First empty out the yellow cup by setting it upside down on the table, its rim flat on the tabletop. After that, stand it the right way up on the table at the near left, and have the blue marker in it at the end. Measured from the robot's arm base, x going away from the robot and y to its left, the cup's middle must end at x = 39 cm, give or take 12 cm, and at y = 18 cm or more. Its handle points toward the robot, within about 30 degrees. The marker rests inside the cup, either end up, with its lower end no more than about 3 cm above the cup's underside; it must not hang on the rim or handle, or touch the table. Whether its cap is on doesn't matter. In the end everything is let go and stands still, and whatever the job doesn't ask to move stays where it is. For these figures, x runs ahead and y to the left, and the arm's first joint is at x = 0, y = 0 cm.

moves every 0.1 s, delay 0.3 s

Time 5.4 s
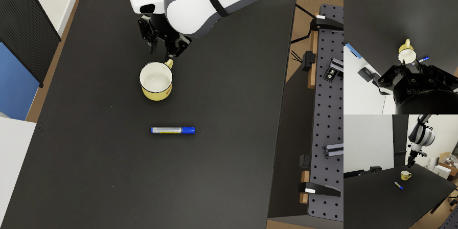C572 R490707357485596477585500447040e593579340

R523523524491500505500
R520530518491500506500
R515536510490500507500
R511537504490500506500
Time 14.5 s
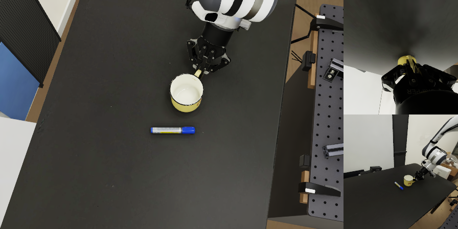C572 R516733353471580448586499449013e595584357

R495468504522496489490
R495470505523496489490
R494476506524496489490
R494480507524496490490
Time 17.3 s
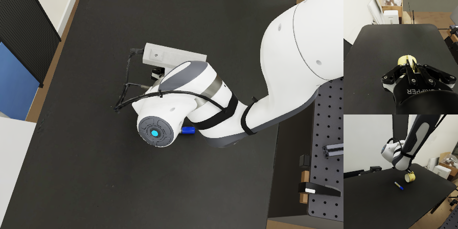C572 R504717354516569571597501477013e581588311

R495508503
R496508503
R496508503
R496508503
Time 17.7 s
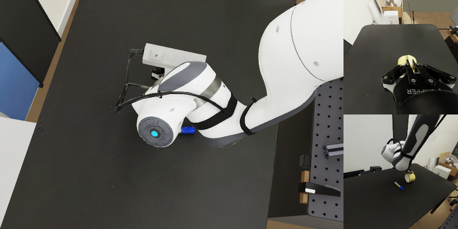C572 R504717354516569571597501477013e580589311

R496507503
R497506502
R498503501
hold
hold
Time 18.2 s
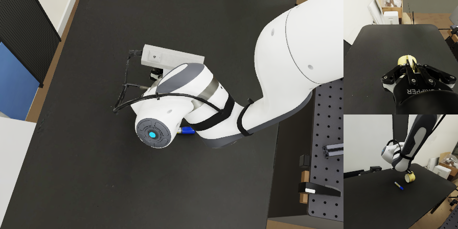C572 R503719355517567572597500477013e579591311

hold
hold
hold
hold
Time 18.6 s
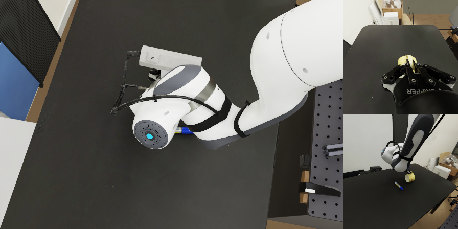C572 R503719355517567572597500477014e578592310

hold
hold
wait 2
R502497499497500500514
R502494499495500501514
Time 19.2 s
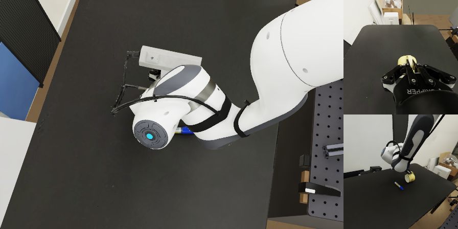C572 R503719355517567572597500477014e578592310

R501493498489501503514
R502493498484501504505
R503495499478501505500
R505498499474500506500
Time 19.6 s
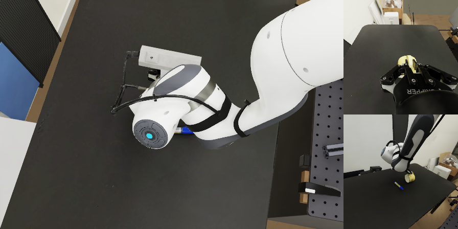C572 R502719355517570570597499477027e579590312

R506499498472500507500
R507500496471500508500
R508499495470500508500
R507499494470500509500
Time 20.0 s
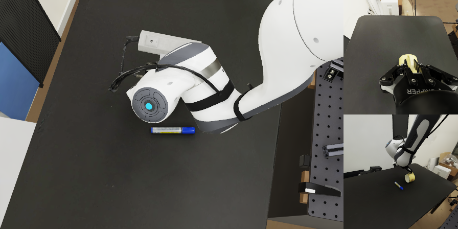C572 R501718356514582555597499477027e582586318

R506498494470500509500
R505497494471500509500
R505497495472500509500
R504497495472500509500
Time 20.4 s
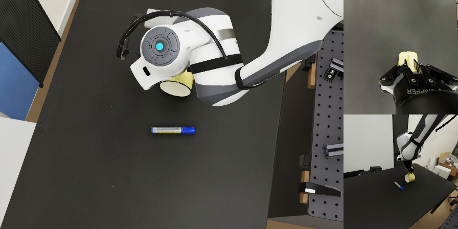C572 R502719356509596528597498477027e587581327

R503497496473500509500
R502497497473500509500
R501497498473500509500
R501498499473500509500
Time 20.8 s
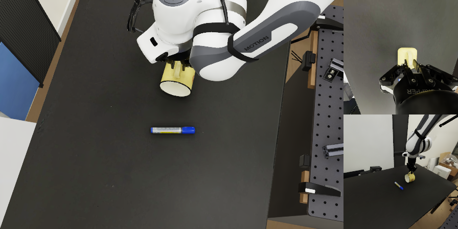C572 R503719355503600499597497477027e591579337

R501501498473500508500
R500504498473500507500
R496505498475500507500
R493506498477500506500
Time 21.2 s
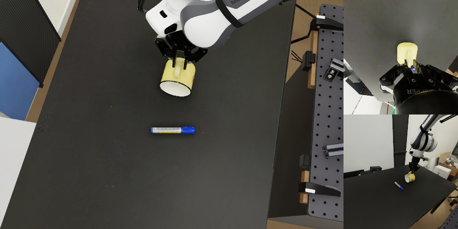C572 R504718355494596472597499477027e593580346

R491506498482500505500
R491505497485501504500
R491502496490501503500
R492500496493501503500
